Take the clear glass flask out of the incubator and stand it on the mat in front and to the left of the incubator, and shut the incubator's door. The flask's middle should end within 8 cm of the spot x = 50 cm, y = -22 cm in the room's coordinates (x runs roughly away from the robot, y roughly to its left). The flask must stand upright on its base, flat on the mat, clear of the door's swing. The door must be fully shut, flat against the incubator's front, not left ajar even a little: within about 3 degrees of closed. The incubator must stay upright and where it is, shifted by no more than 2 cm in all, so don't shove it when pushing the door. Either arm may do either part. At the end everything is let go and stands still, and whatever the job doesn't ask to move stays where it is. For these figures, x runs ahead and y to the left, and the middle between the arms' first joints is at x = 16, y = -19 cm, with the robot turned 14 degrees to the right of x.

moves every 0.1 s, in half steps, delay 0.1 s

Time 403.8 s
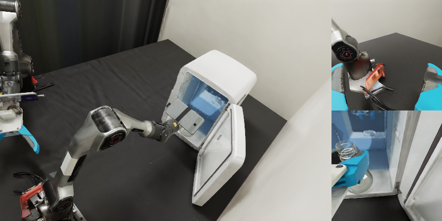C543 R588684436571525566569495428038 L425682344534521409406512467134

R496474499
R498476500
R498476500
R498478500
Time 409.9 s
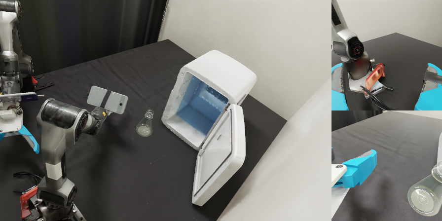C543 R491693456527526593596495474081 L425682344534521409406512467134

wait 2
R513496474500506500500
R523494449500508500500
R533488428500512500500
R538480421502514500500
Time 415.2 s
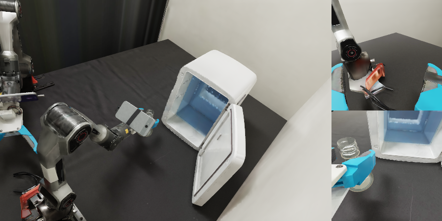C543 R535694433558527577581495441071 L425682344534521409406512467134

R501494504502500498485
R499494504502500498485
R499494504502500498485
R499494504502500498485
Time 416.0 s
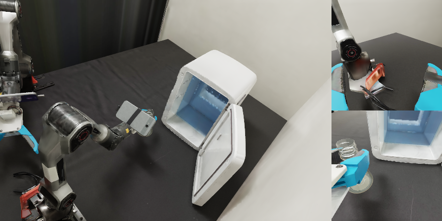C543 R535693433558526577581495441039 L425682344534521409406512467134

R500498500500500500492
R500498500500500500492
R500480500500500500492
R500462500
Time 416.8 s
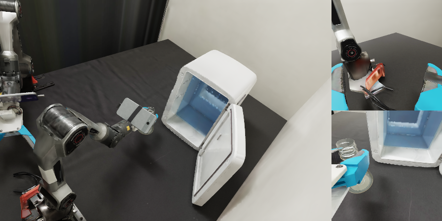C543 R535690433558526577580495441039 L425682344534521409406512467134

R496492501
R498490502
R498490502
R500494500
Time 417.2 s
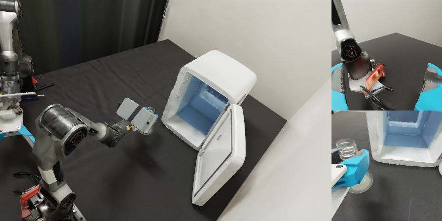C543 R535689433558527577580495441039 L425682344534521409406512467134

hold
hold
hold
hold
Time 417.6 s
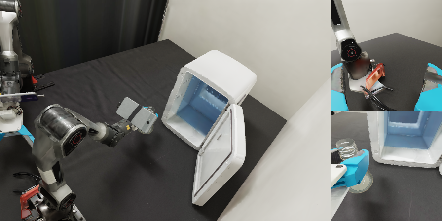C543 R535688433558526577581495441039 L425682344534521409406512467134

hold
R476500512500496500490
R451500526500490500490
R431500535500484500490
R427502534500484500490
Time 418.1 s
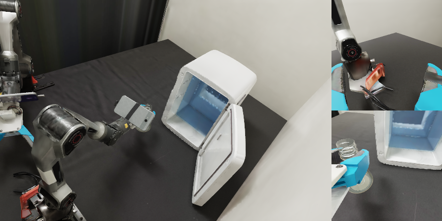C543 R530688437555526580583495444039 L425682344534521409406512467134

R426504532498484500490
R426506532498484500490
R426508530498484500490
R428508530498484502490
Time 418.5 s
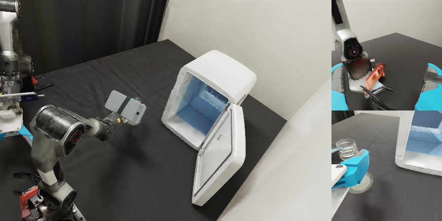C543 R515687444545525586589495455039 L425682344534521409406512467134

R428508532498484502490
R427506534498484500490
R431504535500484500490
R440506532500486500490
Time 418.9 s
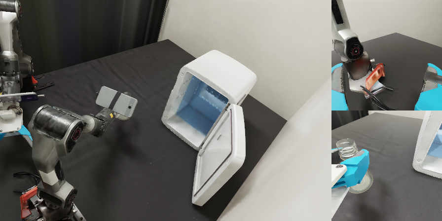C543 R502686450535525590594495465039 L425682344534521409406512467134

R455510525498490502490
R464516520498492502490
R473522516
R478528512498496502490
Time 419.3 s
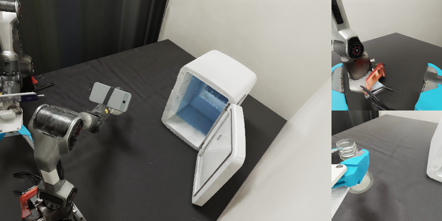C543 R494687454529526592596495471039 L425682344534521409406512467134

R484524511
R492514511
R497514508500500498490
R501516504
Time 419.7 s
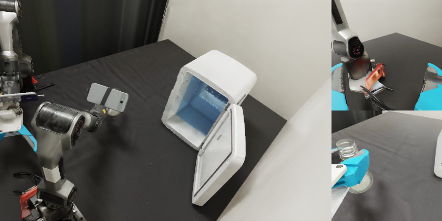C543 R491690455527527592596495473039 L425682344534521409406512467134

R504520503
R504522503
R504522501
R506518499500502500540
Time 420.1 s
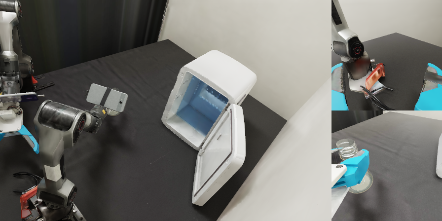C543 R490691456527526593596495474039 L425682344534521409406512467134

R507516495500502500540
R505518495498502500532
R503522492496502501513
R503524492
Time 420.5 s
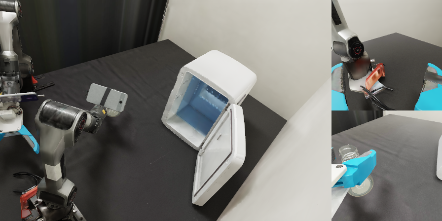C543 R490690457527524593596495474081 L425682344534521409406512467134

R503522492
R503518494
R503510496
hold
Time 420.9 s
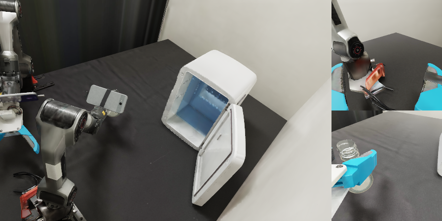C543 R491693456527527593596495473081 L425682344534521409406512467134

hold
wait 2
R493492472
R487486445
R483478422
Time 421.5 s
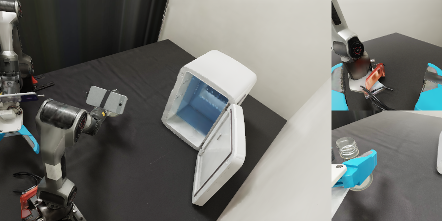C543 R490694452527528592596495473081 L425682344534521409406512467134

R484472418
R485476433
R511482437499504492494
R537486437497508483494
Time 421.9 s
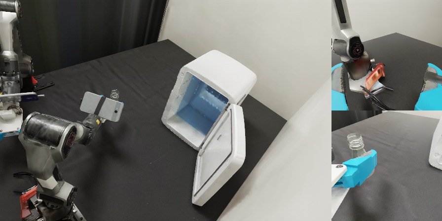C543 R488689440528525593596494473080 L425682344534521409406512467134

R549488439496512479500
R565490442494514479491
R572490445492516476492
R578492446490516476495
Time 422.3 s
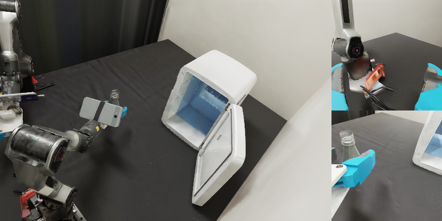C543 R498687431537523590592482466069 L425682344534521409406512467134

R551494464491510480500
R553496462491512482492
R560494458489514480492
R576492448488516478495
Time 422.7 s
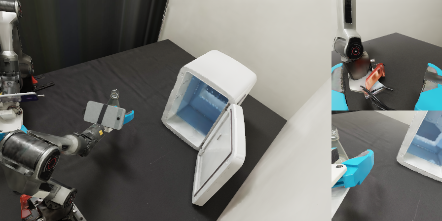C543 R506686426544523587588471462063 L425682344534521409406512467134

R578492446486516475491
R576494446486516475492
R572494447484514473495
R570492445482514475491
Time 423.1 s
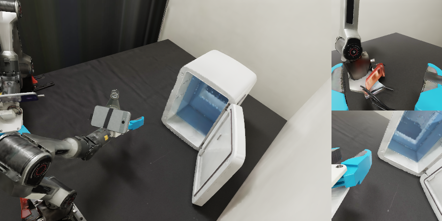C543 R521685417556522580579459455053 L425682344534521409406512467134

R569488443482514475492
R567488442480512474500
R565490442480512476492
R561490439478512476492
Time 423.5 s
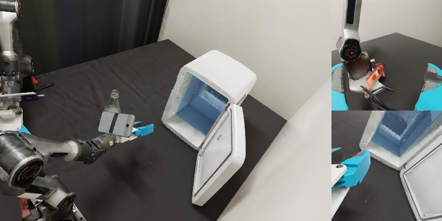C543 R533683407566521572569445453043 L425682344534521409406512467134

R561490439478512476495
R542490458485508483500
R540490456484508485492
R543490449481510482492
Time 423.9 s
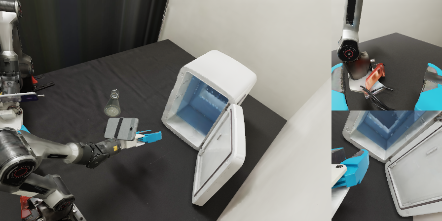C543 R543682396573520565559434454034 L425682344534521409406512467134

R554488436477512480500
R538488454482508485500
R536488453482506485493
R540486446480508484493
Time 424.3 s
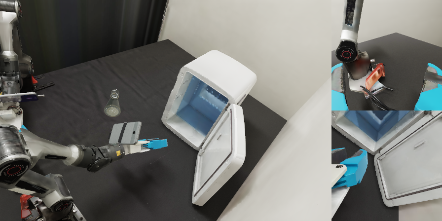C543 R550682387579521558551425457027 L425682344534521409406512467134

R550486434477510482500
R537486452482506485500
R535486449480506484493
R538484444478508484493
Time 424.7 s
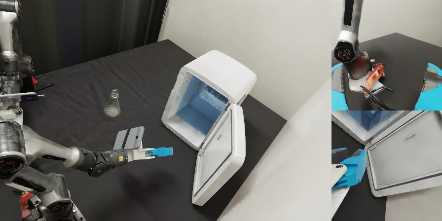C543 R557682376583521551544418462020 L425682344534521409406512467134

R544482431476510484500
R535482451482506487500
R535482449482506487493
R538484444480506486493
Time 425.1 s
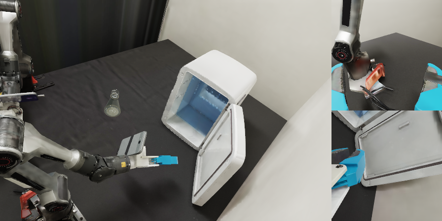C543 R562681366587521545538413468016 L425682344534521409406512467134

R547484429476510486500
R535486451480506488500
R535486449480506488500
R541486440478508488500
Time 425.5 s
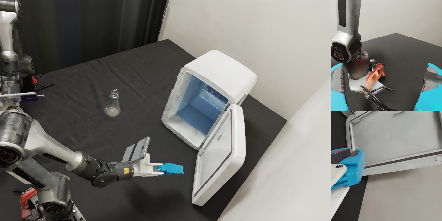C543 R567680356590521538532409475011 L425682344534521409406512467134

R547484429474508487500
R549484427473506489495
R551484428473506489495
R544486443477504490500
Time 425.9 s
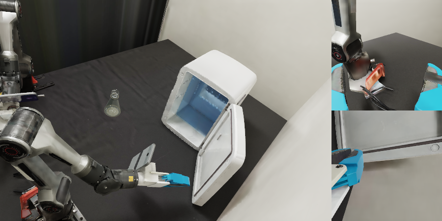C543 R574680342593521529526405485002 L425682344534521409406512467134

R550488444479500490496
R557486441483496493500
R546486459487494494500
R550488466489490494500
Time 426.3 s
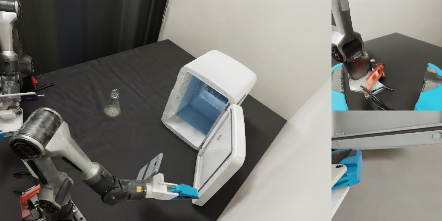C543 R581679333594521526524403493000 L425682344534521409406512467134

R559490463489488496500
R548490468490492496500
R558490484492486497500
R570492496494480497500
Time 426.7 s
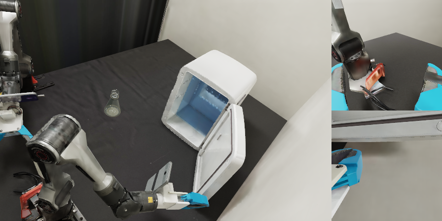C543 R589679328593521530523403498000 L425682344534521409406512467134

R557492498496484497500
R551492511496482497500
R547494520496482497500
R551494523496480497500
